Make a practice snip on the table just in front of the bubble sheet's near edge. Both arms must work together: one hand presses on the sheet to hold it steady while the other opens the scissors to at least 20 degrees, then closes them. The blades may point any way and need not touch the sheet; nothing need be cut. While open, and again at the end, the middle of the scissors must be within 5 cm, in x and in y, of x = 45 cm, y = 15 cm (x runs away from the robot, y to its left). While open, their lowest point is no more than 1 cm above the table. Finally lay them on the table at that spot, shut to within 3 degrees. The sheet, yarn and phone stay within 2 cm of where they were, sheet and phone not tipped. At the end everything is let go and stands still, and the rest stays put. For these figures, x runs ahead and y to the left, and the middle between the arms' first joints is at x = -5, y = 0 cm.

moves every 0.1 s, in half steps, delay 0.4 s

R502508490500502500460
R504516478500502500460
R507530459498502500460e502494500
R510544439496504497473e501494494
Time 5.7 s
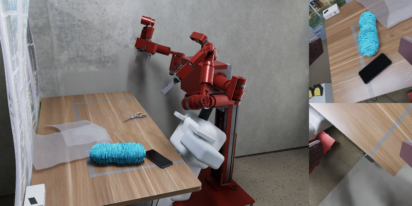C520 R475624799470595487417482553094e477599848 L509613594429567477499532595094e554618578

R512558423496508497485
R515570405494510497495
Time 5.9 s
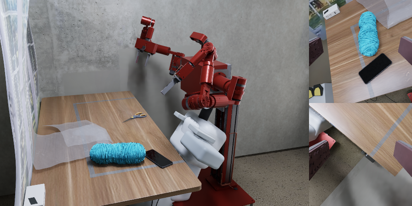C520 R475625797471595486418482555060e477599848 L509613594429567477499532595094e554618578

R519576398494510497500
R518578400495510495500
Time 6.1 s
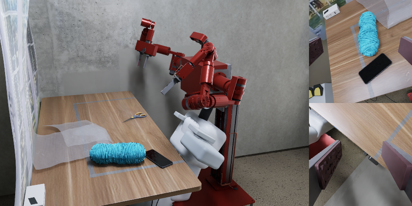C520 R476630791472595486419485557039e476599846 L509613594429567477499532595094e554618578

R519580396495508495500
R519580396494510497500e482524414
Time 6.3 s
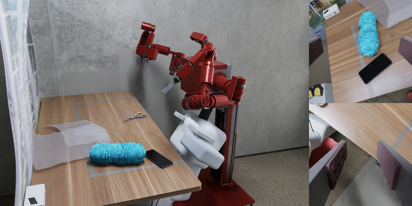C520 R478637781472595485422487562035e474601841 L509613594429567477499532595094e554618578

R519580398494510497500e487524417
R516582399495510495500
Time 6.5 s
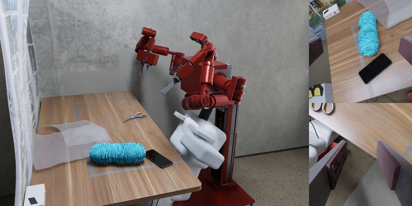C520 R479645770473595484425490566035e470604833 L509613594429567477499532595094e554618578

R513580407495508495500
R510582414494508497500
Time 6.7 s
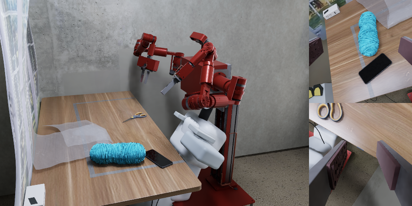C520 R481654759474595483429493570035e468607824 L509613593429567477499532595094e554618578

R501576433496506497500
R494570446496504497500
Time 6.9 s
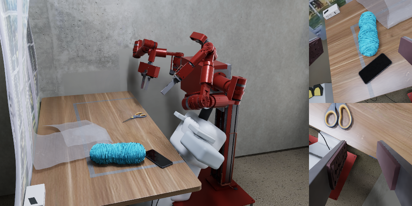C520 R482663749475595482432496573035e467611815 L509613593429567477499532595094e554618578

R490558464
R489550478e501518494
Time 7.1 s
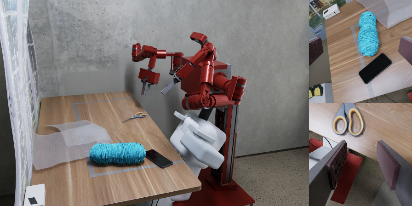C520 R482669742476595481434498576035e467615810 L509613593429567477499532595094e554618578

R492534485e501504496
R496518489
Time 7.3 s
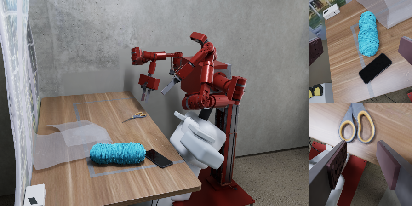C520 R481679734476595481437500578035e467622805 L509613593429567477499532595094e554618578

R499508494
R503500496
